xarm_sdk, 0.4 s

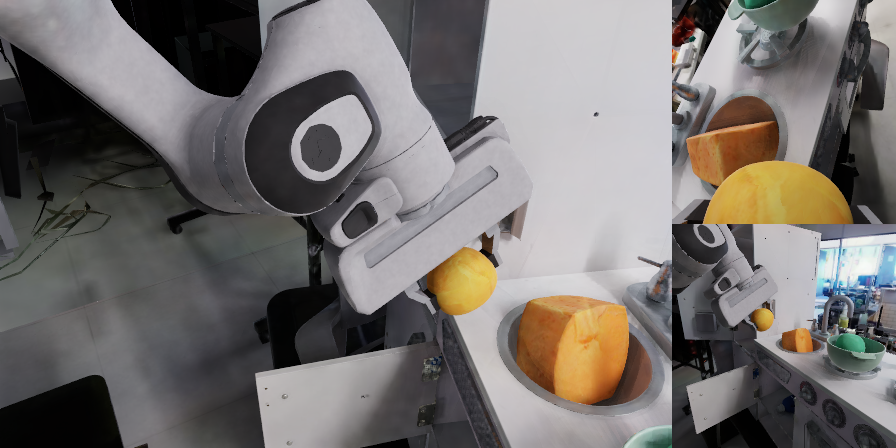R 667 36 185, 40 -31 -87, -91 0 -41, 56. Camera 369 -302 540, 37 74 -56, 90 -44 0
arm.set_servo_cartesian([666.6, 36.2, 185.0, -154.4, -16.3, -97.5])
arm.set_gripper_position(614)

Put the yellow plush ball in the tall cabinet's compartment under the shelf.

arm.set_servo_cartesian([640.6, 150.7, 146.5, -151.2, -22.1, -92.6])
arm.set_gripper_position(559)
